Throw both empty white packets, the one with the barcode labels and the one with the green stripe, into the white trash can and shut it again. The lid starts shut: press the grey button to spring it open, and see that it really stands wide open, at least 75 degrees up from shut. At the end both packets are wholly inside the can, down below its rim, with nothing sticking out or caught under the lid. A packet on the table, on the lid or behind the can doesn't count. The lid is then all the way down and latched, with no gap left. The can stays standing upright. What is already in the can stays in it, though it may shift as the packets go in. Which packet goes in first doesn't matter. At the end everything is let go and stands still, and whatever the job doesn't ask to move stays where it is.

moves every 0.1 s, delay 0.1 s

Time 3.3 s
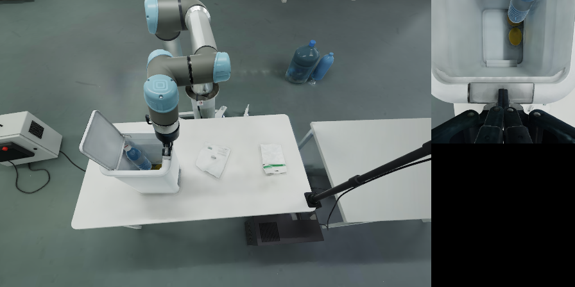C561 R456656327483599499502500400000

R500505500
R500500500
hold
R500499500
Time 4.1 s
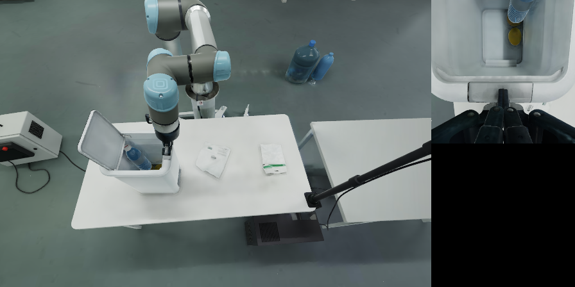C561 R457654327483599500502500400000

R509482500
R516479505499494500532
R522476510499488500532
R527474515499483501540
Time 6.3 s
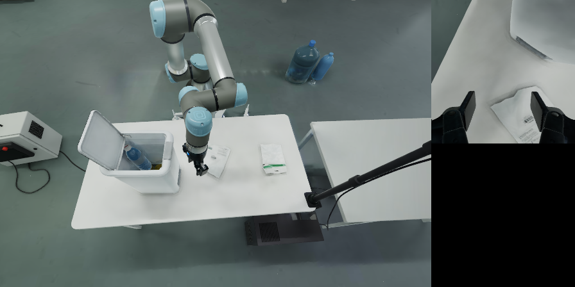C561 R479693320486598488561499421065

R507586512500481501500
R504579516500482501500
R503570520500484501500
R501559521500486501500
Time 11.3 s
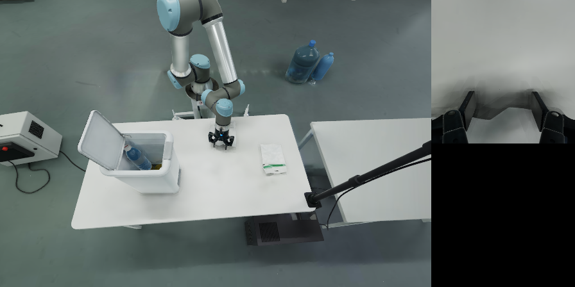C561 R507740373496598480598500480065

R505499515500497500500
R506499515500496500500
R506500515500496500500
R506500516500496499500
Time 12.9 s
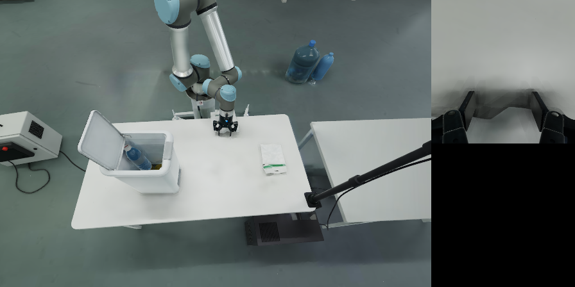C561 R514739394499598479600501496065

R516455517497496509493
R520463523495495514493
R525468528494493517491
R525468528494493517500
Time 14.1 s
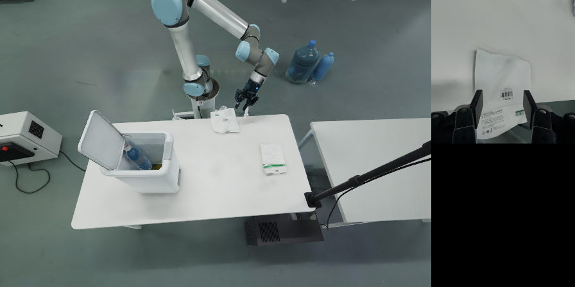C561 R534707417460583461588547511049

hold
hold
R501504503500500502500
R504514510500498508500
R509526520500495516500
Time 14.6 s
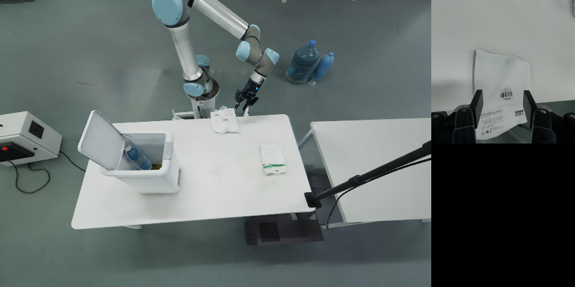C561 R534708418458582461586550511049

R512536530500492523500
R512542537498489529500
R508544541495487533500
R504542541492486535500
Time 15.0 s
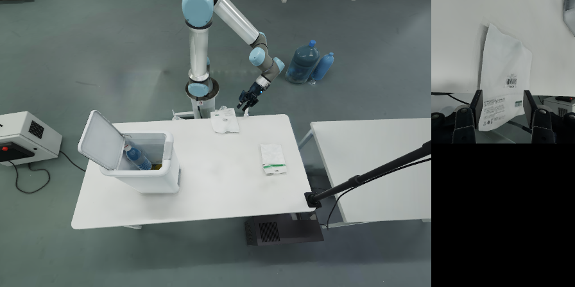C561 R537721429440566455566573519049

R500536539489485534500
R497530536486485533500
R496524531485485529500
R496518525486486524500
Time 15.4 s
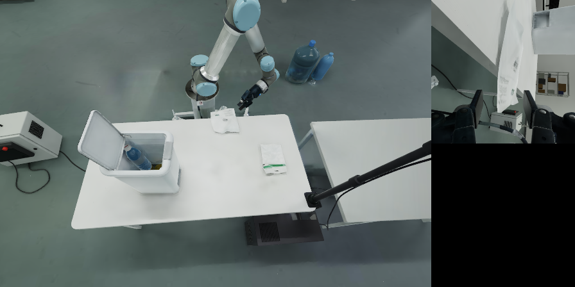C561 R537734443430528435525596515049

R497512518489489518500
R498506511492493512500
R500502505496497505500
hold
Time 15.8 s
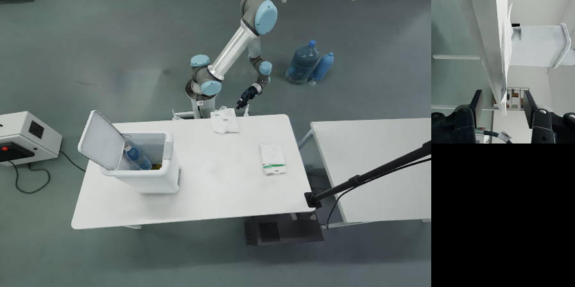C561 R536738449435504424502600503049

hold
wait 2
R496500496500500500495
R492500491500500500495
R489500487500500500495
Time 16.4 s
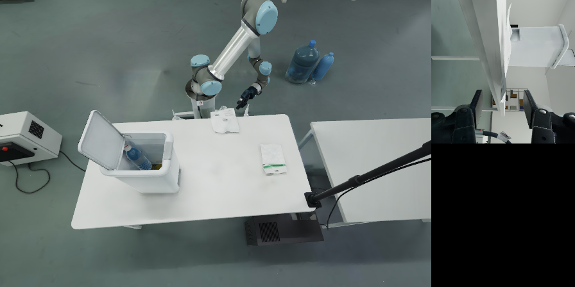C561 R535738448435503424502600503047

R489500487
R489500487
R489500487
R491500489
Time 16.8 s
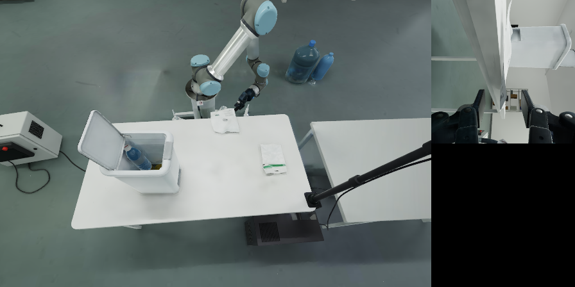C561 R531738444435503424502600503044

R490500489500500500495
R490500488500500500495
R488500487500500500495
R489499487
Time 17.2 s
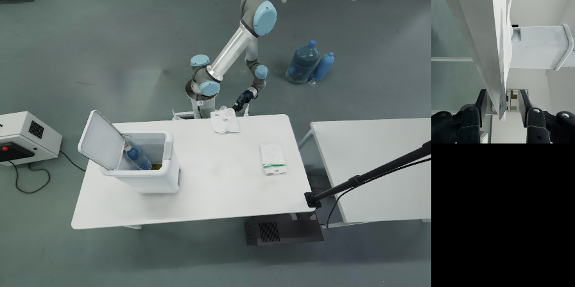C561 R528738440435504424502600503040

R489499487
R489500487
R490500489
R494500493500500500460
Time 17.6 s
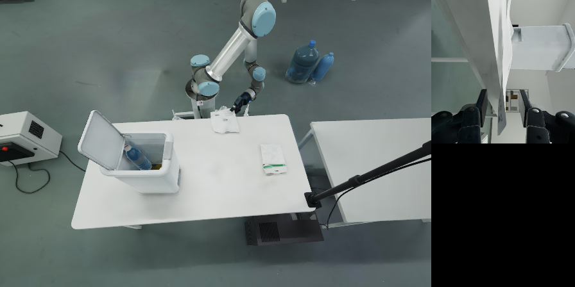C561 R523738435436504424502600503039

R498500497500500500460
R499500499500500500461
R499500500500500500475
R499500500500500501490
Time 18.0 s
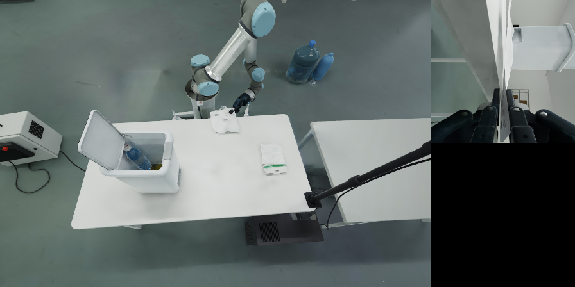C561 R523738434436504424503600503009

R500500500500500500492
R500500500500500500492
R500500500500500500493
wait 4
R498485499502500501493
R495469497504499502493
R487454492511497504493
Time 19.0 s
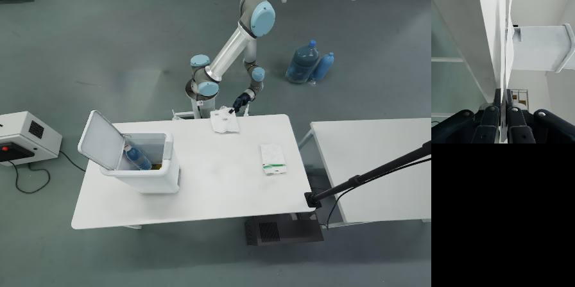C561 R522735434436504424501600504007

R481450488515496507493
R477447485519495508493
R477447484519495508493
R477448482519494508493
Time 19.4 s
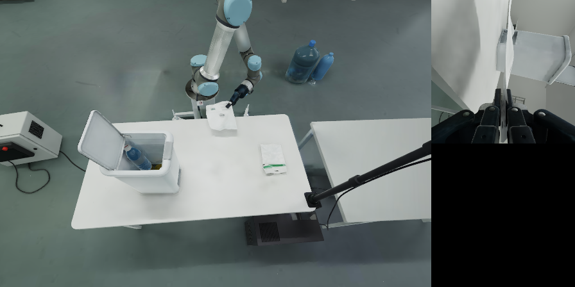C561 R514714429439515422491596526007

R477448482518494508493
R477449481518495508493
R476449480518495508493
R477449479514496506493
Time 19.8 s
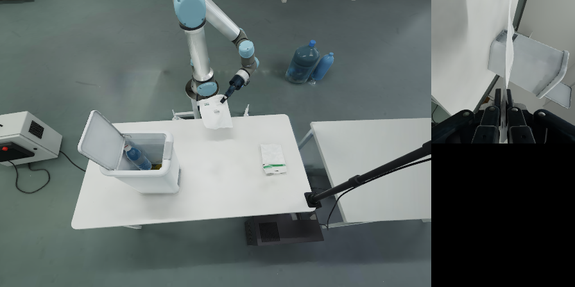C561 R507697422442525423480588544007

R477448478511497505493
R477448477508498503493
R477449477509498504493
R477449476508497503493
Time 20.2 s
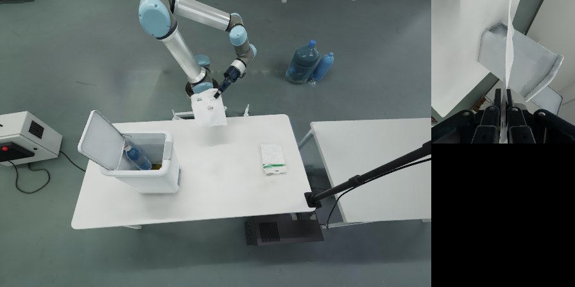C561 R498678414443533424472579555007

R477449476509498504493
R476449475508497503493
R477450474509498504493
R476450473508497503493
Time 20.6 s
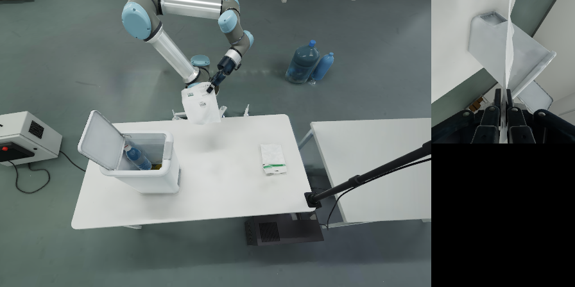C561 R490659405444538427467571562007

R477450473509498504493
R476450474508498503493
R477450474509498504493
R476450474508497504493
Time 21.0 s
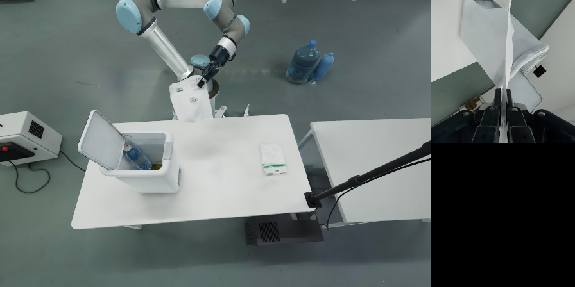C561 R481641395444544430462562569007

R476449473508497504493
R476450473508498504493
R477450473509498504493
R477450473509498504493
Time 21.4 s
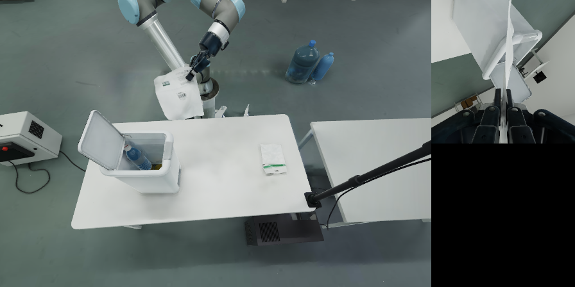C561 R471620384444549433456550574007

R476449473508497503493
R485468484505498502493
R493487494
hold
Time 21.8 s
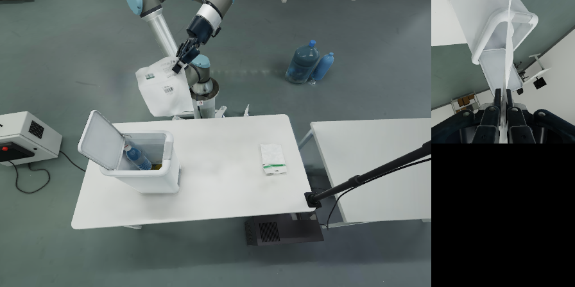C561 R465608378444552436452543576007

hold
hold
hold
R497500495501500501493
R494501490502500501493
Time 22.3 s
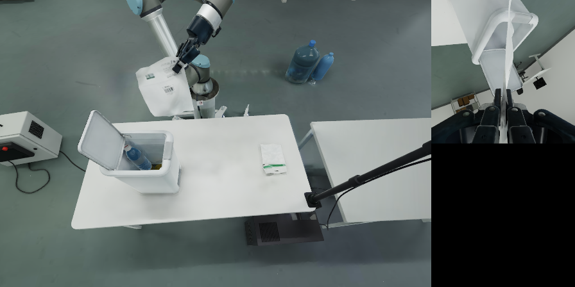C561 R465608377444552436452543576007

R492502486504499502493
R492502486504499501493
R492502486504499502493
R491502486503499501493
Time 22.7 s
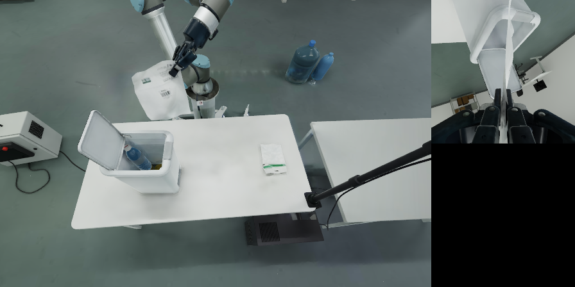C561 R462608373443554437451539578007

R491501486503499502493
R492501487503499501493
R493502487504499502493
R492500487503499501493
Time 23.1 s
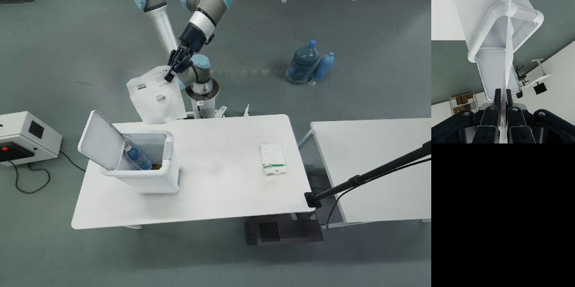C561 R459609367443555439449535579007

R491501486503499502493
R491501486503499501493
R492501486504499501493
R492500486503499501493
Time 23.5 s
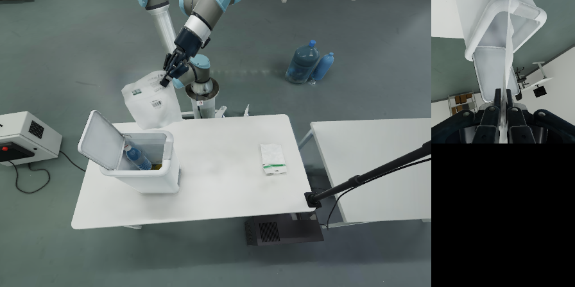C561 R456610363443556440447531579007

R492500486503499502493
R492501487503499502493
R492501487504499501493
R492501486503499501493
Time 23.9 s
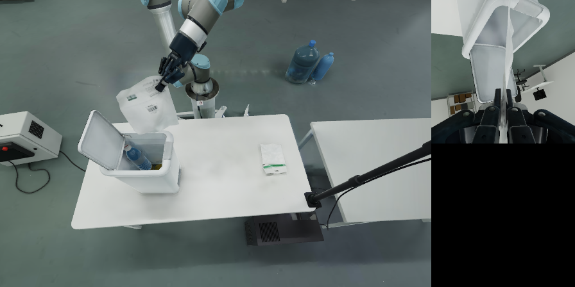C561 R453610358442558442446526580007

R492500485503499501493
R492500486503499502493
R492500486503499502493
R491501486503499502493
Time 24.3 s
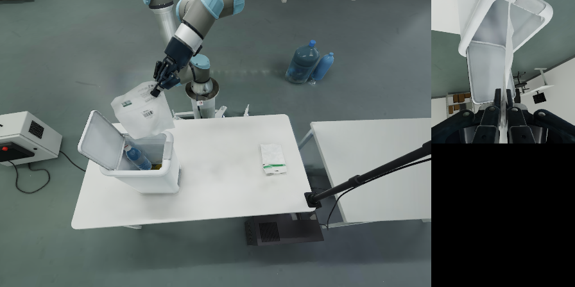C561 R450610353442559444444522580007

R492501486503499501493
R492501487504500501493
R492501487503500501493
R492501486503499502493
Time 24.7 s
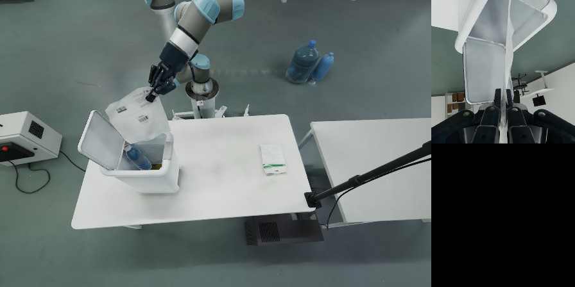C561 R447611348441560446443517581007

R492501486503499502493
R492501486504499502493
R491501486504499501493
R491501486503499501493
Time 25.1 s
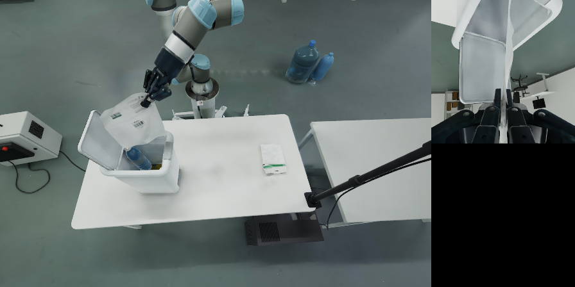C561 R444611343440561448442512581007

R494500490
R495502491502499501493
R495504490503499501493
R494508489503499501493
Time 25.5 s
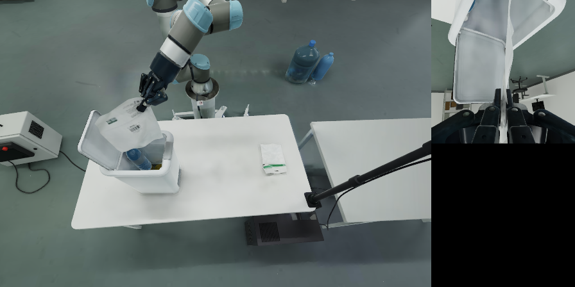C561 R441612339440562449441509580007

R495509491
R496512493
R497515495
R498517497
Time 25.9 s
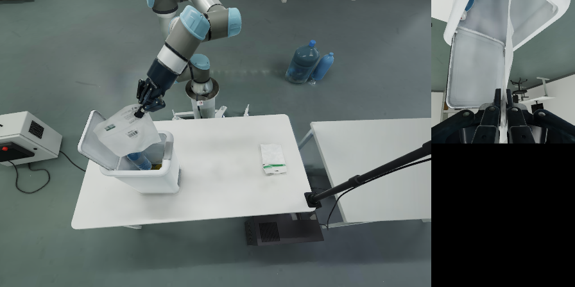C561 R440616336440563450441507580007

R499517499
R500518500
R500517500
R500517500
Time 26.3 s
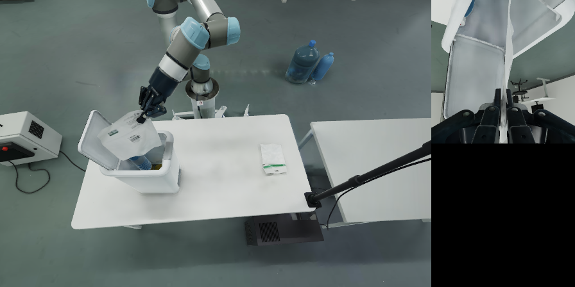C561 R439622335440563450441507580007

R500516500
R500514500
R500513500
R500515500
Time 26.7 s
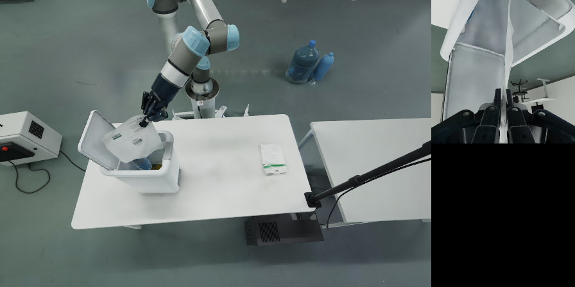C561 R439628336440563450441507580007

R500517500
R500517499
R500517499
R500518500
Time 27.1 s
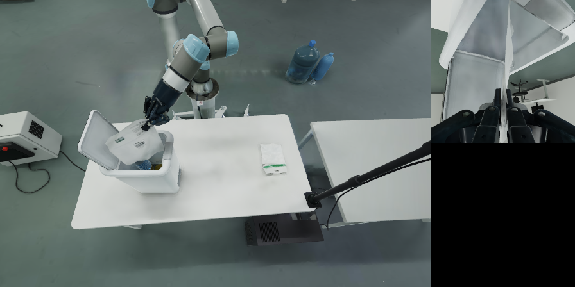C561 R439634335440563450441507580007

R500518500
R500517500
R500516500
R500516500
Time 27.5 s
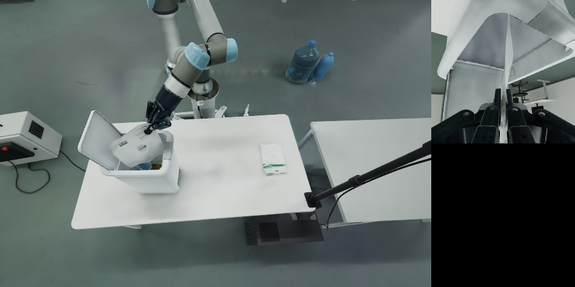C561 R439640335440563450441507580007

R500517500
R500518500
R500517500
R500517500
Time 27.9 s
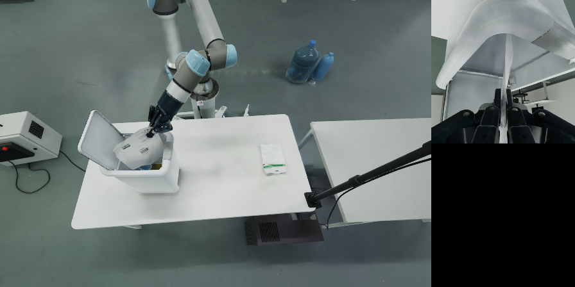C561 R439646336440563450441507580007

R500517500
R500517500
R500511499500500500523
R500506500500500500523
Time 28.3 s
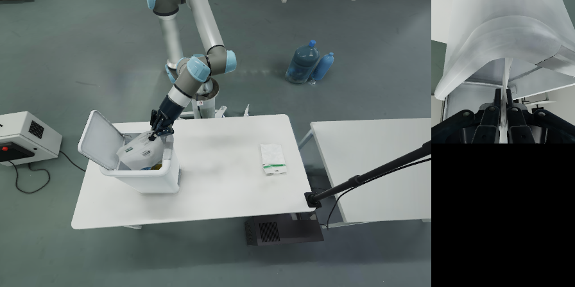C561 R439650335440563450441507580007

R500503500501500500523
R500503500501500500513
R509486502
R517468504
